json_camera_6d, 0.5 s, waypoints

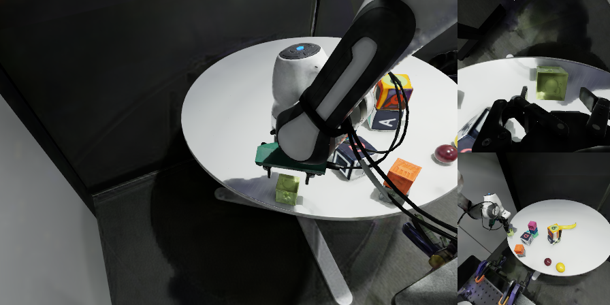R 150 67 738, 10 70 71, -95 -15 28, 88. Camera 655, -9 -70 -71
{"arm": {"position": [0.150, 0.067, 0.738], "rotation": [-0.297, 0.700, -0.649, -0.950, -0.148, 0.275], "gripper": 0.088}}

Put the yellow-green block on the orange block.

{"arm": {"position": [0.151, 0.095, 0.770], "rotation": [-0.297, 0.700, -0.650, -0.950, -0.149, 0.274], "gripper": 0.088}}
